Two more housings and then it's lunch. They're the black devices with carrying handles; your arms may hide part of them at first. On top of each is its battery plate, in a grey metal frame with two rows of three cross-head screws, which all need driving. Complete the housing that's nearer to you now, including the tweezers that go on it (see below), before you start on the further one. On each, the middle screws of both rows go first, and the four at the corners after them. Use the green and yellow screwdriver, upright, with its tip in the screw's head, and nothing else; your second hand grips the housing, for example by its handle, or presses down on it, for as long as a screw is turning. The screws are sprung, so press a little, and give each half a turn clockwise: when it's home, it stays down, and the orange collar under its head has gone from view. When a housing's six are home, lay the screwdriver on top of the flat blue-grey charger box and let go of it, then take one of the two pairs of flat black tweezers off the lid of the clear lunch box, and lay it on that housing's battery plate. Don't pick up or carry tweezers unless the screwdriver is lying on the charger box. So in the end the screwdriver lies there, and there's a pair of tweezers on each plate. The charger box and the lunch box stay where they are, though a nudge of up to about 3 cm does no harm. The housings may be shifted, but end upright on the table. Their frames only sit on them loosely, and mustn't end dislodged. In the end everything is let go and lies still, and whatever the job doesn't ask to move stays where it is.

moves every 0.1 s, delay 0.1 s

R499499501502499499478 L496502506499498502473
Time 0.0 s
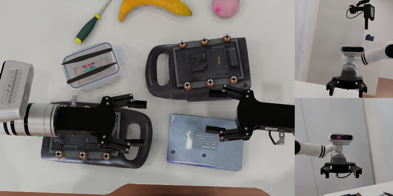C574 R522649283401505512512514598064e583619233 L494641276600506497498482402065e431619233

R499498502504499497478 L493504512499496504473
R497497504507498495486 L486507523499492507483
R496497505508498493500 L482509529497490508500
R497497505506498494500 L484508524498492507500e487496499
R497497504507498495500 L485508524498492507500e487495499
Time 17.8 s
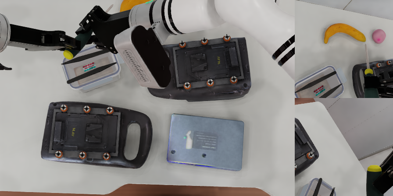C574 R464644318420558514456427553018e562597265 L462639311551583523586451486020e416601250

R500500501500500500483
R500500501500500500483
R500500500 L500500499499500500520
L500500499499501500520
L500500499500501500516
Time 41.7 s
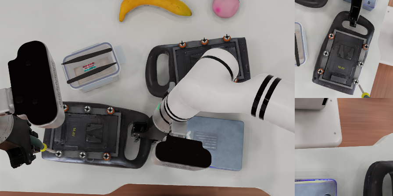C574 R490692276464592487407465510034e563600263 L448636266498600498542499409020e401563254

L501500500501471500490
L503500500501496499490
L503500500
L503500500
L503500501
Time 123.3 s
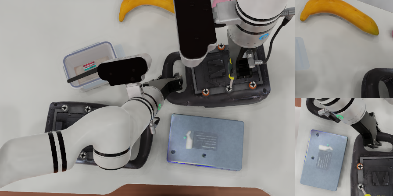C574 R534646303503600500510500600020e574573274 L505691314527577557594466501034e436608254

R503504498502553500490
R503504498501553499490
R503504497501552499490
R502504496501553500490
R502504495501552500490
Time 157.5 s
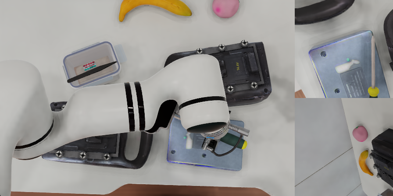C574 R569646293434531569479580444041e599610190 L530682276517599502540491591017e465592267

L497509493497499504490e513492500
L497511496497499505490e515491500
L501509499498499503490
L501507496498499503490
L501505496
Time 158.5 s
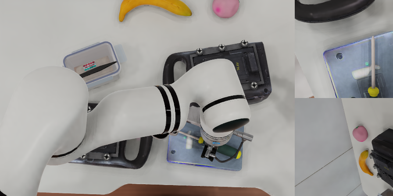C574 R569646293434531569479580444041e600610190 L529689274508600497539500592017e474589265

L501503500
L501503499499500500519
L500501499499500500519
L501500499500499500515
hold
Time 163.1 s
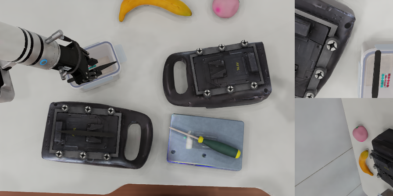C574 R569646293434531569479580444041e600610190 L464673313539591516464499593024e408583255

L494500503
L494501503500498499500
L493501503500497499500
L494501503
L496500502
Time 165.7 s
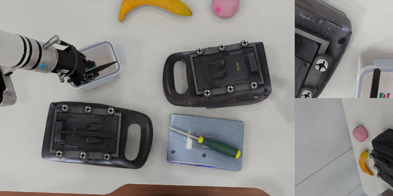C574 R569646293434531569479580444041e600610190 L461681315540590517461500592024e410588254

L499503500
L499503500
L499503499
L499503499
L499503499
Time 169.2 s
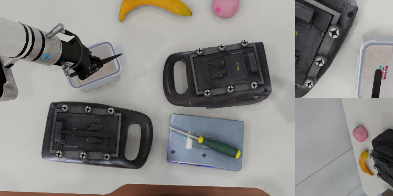C574 R569646293434531569479580444041e600610190 L471669314542589517461501592009e409583257

L532496504502502498500
L536496504502502498500
L540496502502502498500
L525497502
L524498503502501498500e511508505
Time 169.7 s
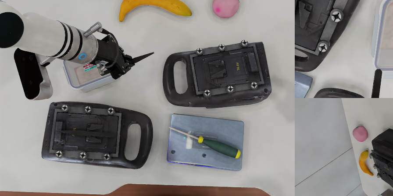C574 R569646293434531569479580444041e600610190 L486668314544588517464500593009e416584262

L531499504501500498500e517509507
L540499500501502497500
L523500500
L523499502
L531499504501500499500
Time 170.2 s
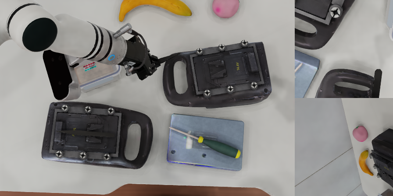C574 R569646293434531569479580444041e600610190 L499668314545587517464500593009e423587265

L541497502502502497500
L525498502
L525499502
L531499503501501498500
L541497501501503497500
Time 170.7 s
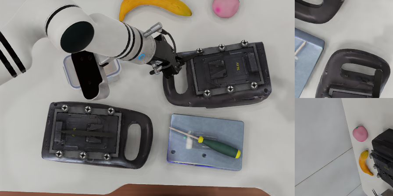C574 R569646293434531569479580444041e600610190 L514668314548586517466500594009e433588268

L525498502
L526501501501501498500
L528505503502500498500
L532504500502501497500
L524507501
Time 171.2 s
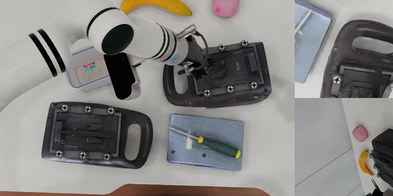C574 R569646293434531569479580444041e600610190 L528669314551585517468500595009e443589270

L518508501501501498500
L515507501
L512506501
L509503501
L507503502
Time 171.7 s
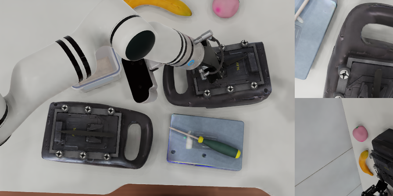C574 R569646293434531569479580444041e600610190 L534673313552584517469500595009e450592269

L505503503501500498500
L505503502
L504504502
L504504502
L504503502
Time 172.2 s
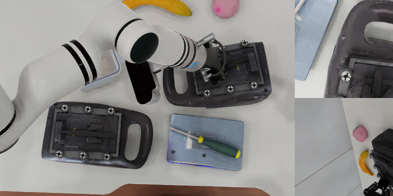C574 R569646293434531569479580444041e600610190 L535676313552584517469500595009e451593268

L503502502
L502500502501500499515
L502499503501500499515
L502499503500500499511
L502499502
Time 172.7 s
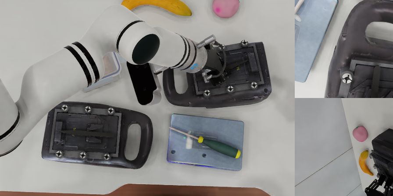C574 R569646293434531569479580444041e600610190 L535676314553583517470500595023e452593268

hold
hold
hold
hold
hold
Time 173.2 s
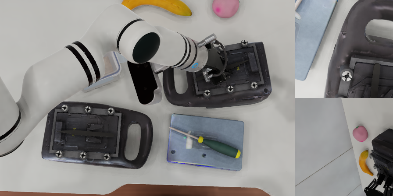C574 R569646293434531569479580444041e600610190 L536676314553583517470500595023e452593268

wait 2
L500493502
L499486502
L495474498501500501540
L489467495501500501540
L480464493501501501528
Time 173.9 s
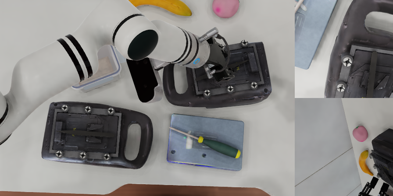C574 R569646293434531569479580444041e600610190 L536666313554582517469500595056e447589270

L473465491500500502509
L477474493
L482483496
L490493497
L495498499
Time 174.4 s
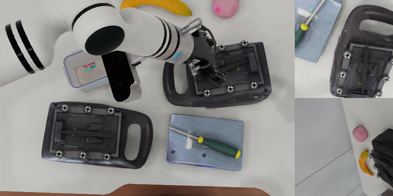C574 R569646293434531569479580444041e600610190 L528654310554582518469500595064e437583271

L497501498
L497501498
L498501499
L498501499
hold
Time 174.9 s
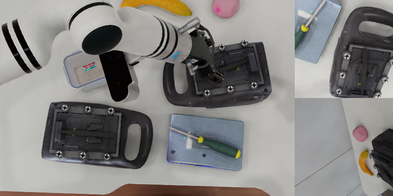C574 R569646293434531569479580444041e600610190 L527654309553583518469500595064e436582271

hold
hold
hold
hold
hold
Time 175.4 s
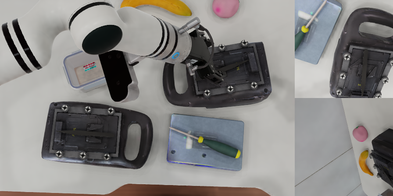C574 R569646293434531569479580444041e600610190 L527654309553583517469500595064e436582271

hold
hold
hold
hold
hold
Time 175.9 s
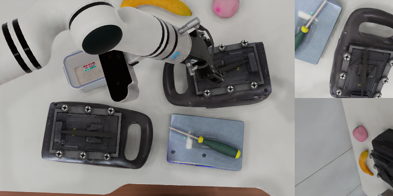C574 R569646293434531569479580444041e600610190 L527654309553583517469500595064e436582271

hold
hold
hold
hold
hold
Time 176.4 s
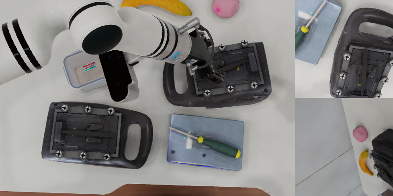C574 R569646293434531569479580444041e600610190 L527654309553583517469500595064e436582271

done
